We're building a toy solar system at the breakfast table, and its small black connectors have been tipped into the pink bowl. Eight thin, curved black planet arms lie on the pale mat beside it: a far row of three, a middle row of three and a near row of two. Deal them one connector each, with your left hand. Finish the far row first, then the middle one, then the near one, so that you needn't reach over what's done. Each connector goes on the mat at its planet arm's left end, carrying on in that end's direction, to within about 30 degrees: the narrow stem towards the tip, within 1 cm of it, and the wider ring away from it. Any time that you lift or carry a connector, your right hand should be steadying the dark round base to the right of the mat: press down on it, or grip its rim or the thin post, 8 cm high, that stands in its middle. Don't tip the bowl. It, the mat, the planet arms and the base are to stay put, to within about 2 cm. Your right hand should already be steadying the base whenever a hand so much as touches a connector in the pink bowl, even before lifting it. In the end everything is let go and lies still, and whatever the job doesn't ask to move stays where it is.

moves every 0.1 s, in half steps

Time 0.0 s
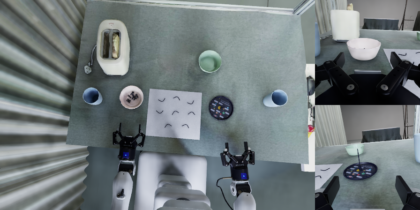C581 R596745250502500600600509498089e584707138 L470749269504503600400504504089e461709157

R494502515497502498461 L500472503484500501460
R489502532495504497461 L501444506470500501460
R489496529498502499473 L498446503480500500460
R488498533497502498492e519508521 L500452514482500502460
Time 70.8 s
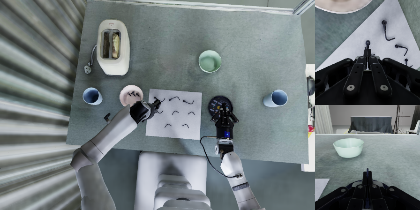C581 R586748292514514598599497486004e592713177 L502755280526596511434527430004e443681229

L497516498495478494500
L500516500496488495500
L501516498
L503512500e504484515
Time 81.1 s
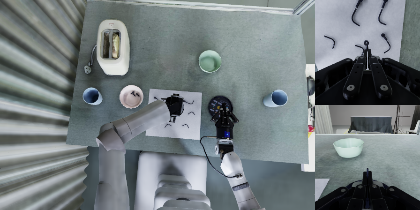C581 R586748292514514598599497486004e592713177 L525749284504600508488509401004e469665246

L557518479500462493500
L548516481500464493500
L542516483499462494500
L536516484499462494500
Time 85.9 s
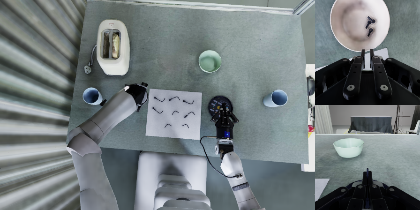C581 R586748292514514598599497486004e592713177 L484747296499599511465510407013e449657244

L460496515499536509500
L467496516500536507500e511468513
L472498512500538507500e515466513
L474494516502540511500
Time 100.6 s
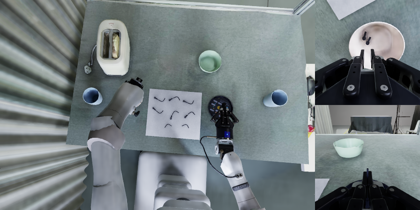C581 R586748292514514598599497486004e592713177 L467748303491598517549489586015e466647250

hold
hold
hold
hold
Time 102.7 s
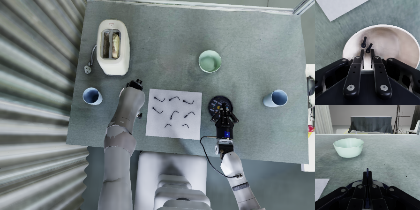C581 R586748292514514598599497486004e592713177 L466760305492598517549489586015e472664246

L498504499500500500495
L498502499500500500495
L498502499500500500495
L498500499500500500495
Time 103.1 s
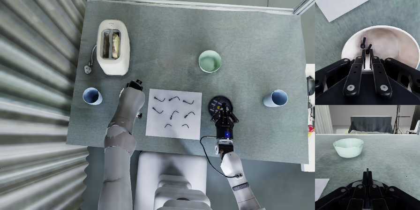C581 R586748292514514598599497486004e592713177 L466761305492598517549489586010e472665246

L499500502500500500495
L499500502500500500495
L501502498500500500495
L500502497500500500495
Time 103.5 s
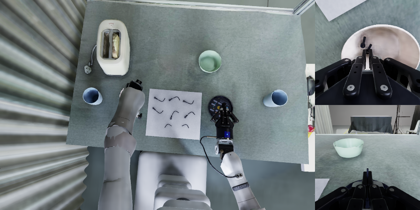C581 R586748292514514598599497486004e592713177 L466761305491598517549489586008e472665246

L500500500500500500508
hold
hold
hold
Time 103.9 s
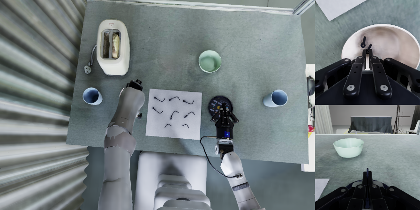C581 R586748292514514598599497486004e592713177 L466761305492598517549489586009e472664246

hold
L501490498
L502482497
L503458500
L506442499
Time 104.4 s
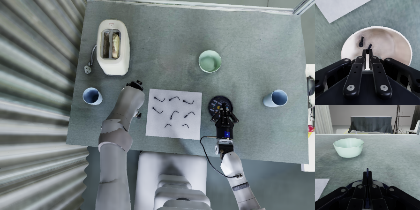C581 R586748292514514598599497486004e592713177 L466756303491598516550490586009e469656248

L519430494502484497500
L532426483503470495500
L545446471502472494500
L552466466502476494500
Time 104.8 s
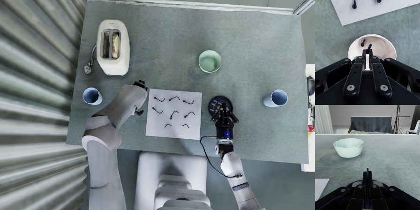C581 R586748292514514598599497486004e592713177 L473745297491598516532488594009e465642250

L555480461502478494500
L535486478502488497500
L536494474501488498500e518480503
L548498463502480497500e520482502
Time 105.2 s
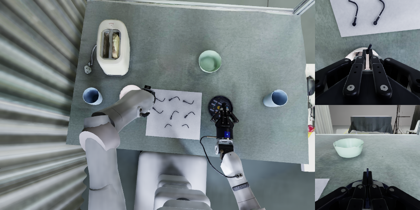C581 R586748292514514598599497486004e592713177 L482744290491598516519486597009e465638251

L558498458501480496500
L536498474500488497500
L539502474500488497500
L550506465501480498500
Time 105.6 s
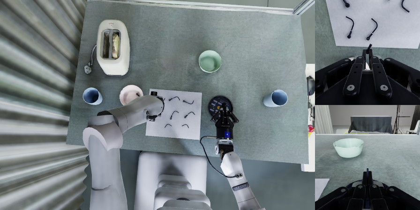C581 R586748292514514598599497486004e592713177 L491744283491598515506485599009e468637251

L560508454500478497500
L538506468500488497500
L537510470500484497500
L547514462501474496500
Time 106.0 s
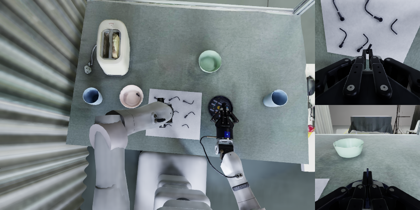C581 R586748292514514598599497486004e592713177 L501746275491599515491484598009e472639251

L545514461500480497500
L541514463500476497500e508530499
L550518462499468494500e510538497
L548522458497466493500
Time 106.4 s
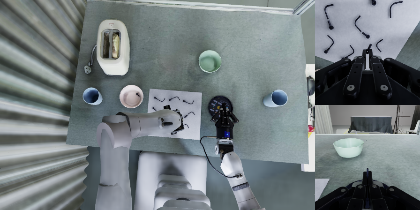C581 R586748292514514598599497486004e592713177 L511749267491599513470485594009e475645251

L541520463498466496500
L536518467498466496500
L533518472501466496500
L526518477501466496500
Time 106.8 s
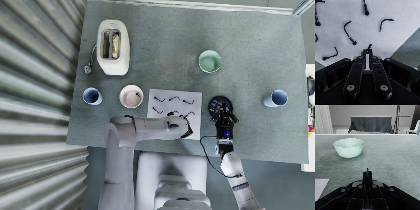C581 R586748292514514598599497486004e592713177 L518753260491599511446486583009e478652250

L525518479498466496500e497544490
L520518482498464496500e495546489
L516520482498464496500
L511520488500472497500
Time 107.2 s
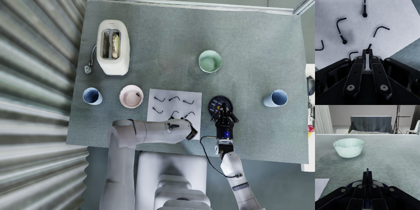C581 R586748292514514598599497486004e592713177 L523756257491599509427487567009e478660248

L511518491500480497500
L506516495498486499500
L502512497498494499500
L501512498
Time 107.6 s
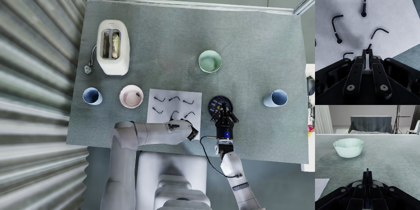C581 R586748292514514598599497486004e592713177 L524759256491599507422489561009e479663247

L500512500
L500508500
L499508502
L499510502
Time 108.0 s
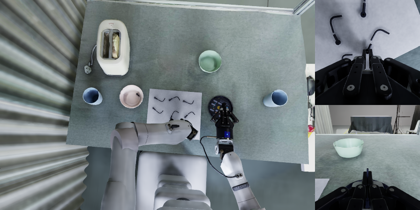C581 R586748292514514598599497486004e592713177 L524761256491599507422489561009e479665246

L500506500
hold
Le495508497
Le494508498
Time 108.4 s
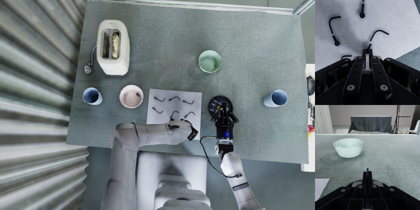C581 R586748292514514598599497486004e592713177 L525762256492599508422489562009e479666246

hold
hold
hold
hold
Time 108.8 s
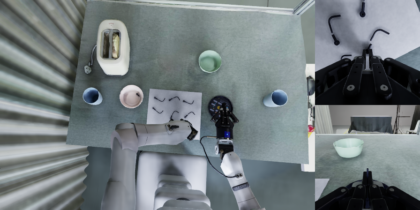C581 R586748292514514598599497486004e592713177 L524762256491599507422489561009e479666246

hold
hold
hold
L498500499500500500514
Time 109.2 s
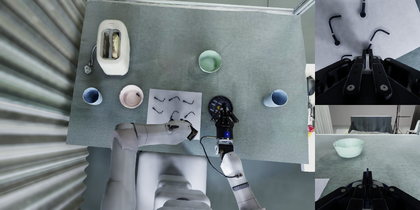C581 R586748292514514598599497486004e592713177 L524762256491599507422489561011e478666246

L498500499500500500511
L501488498500500500506
L503478500
L482464519500508500500
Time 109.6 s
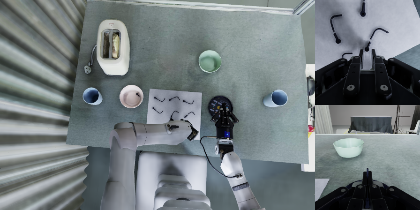C581 R586748292514514598599497486004e592713177 L524759256492599507423489562019e477664246

L457456536501516498500
L442464550503516500500
L441474548502512501500
L442478547502512501500
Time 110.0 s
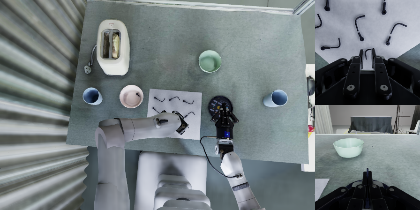C581 R586748292514514598599497486004e592713177 L513753264493599508430490571019e469656249

L461484534503508500500
L461486534503506500500e467490498
L452486539502510501500
L440486546502510501500
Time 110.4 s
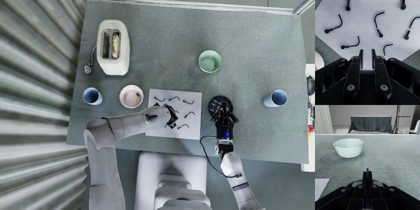C581 R586748292514514598599497486004e592713177 L504750272494599509435489576019e462653249

L461490531502508501500
L462490532503508500500
L455490539501514498500
L453490538502510501500
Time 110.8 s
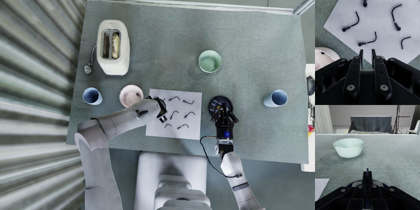C581 R586748292514514598599497486004e592713177 L495748279495599510442489580019e457650248

L457490536502512501500
L454490541501518498500
L448492542503518500500
L454494536504516501500
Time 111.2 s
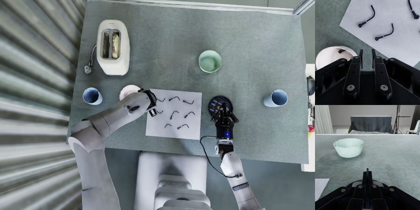C581 R586748292514514598599497486004e592713177 L485747286497599512453488587019e454649247

L463494530503518500500
L466496527502518501500e488506496
L471498523502518501500e491506496
L476502517501518498500
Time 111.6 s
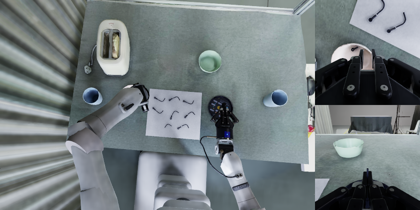C581 R586748292514514598599497486004e592713177 L479746292498599514466487593019e452649247

L477500518503518500500
L477500515502518501500
L480502515502518501500
L481502516502518501500
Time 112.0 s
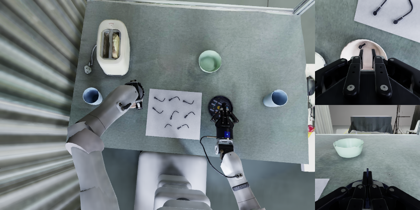C581 R586748292514514598599497486004e592713177 L474746296500599515479485597019e452649247

L490502507502512501500
L491502506502510501500
L490504507500512500500
L487504511500510500500
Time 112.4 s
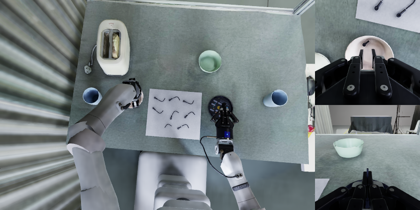C581 R586748292514514598599497486004e592713177 L471747298501599516487484598019e453650247

L495504504500506500500
L496506502500504500500
L496508502500506500500
L495508504500506500500e514496505
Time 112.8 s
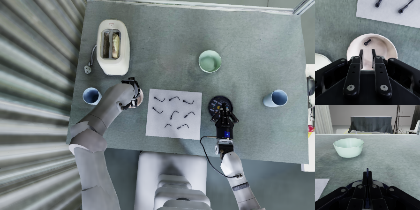C581 R586748292514514598599497486004e592713177 L470748299502599516491484598019e453651247

L495508504500506500500e516496504
L495502506
hold
hold
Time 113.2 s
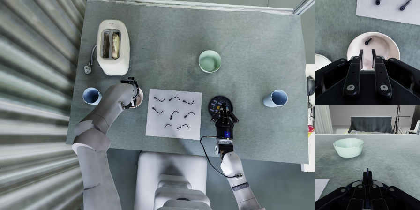C581 R586748292514514598599497486004e592713177 L469749300502599517493484598019e456651248

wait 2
L502520501
L502538504
L501538498
L501530498
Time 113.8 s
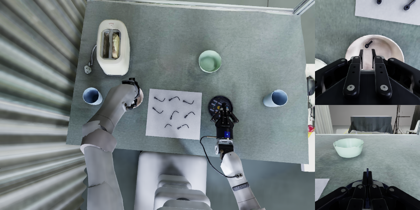C581 R586748292514514598599497486004e592713177 L470754301502599517493483598019e459656247

L502526501
L500526500
L501518498
L501514498
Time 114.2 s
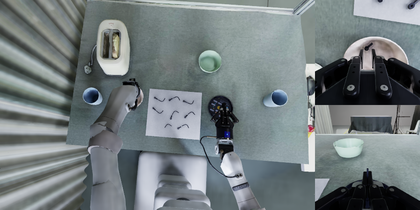C581 R586748292514514598599497486004e592713177 L470758301502599517493483598019e462661246

L500512500
L500514500
L500512500
L501510498
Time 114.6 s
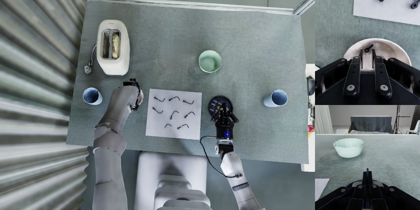C581 R586748292514514598599497486004e592713177 L470760302502599517493483598019e465664246

L500510497e514504500
L501508498e514502500
L498502503
L500500503502502501495
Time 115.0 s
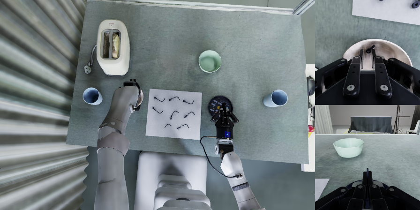C581 R586748292514514598599497486004e592713177 L470761302502599517493483598018e467665246

L500502500500500500495
L500500500500500500495
L501500498500500500495
L501500498500500500495
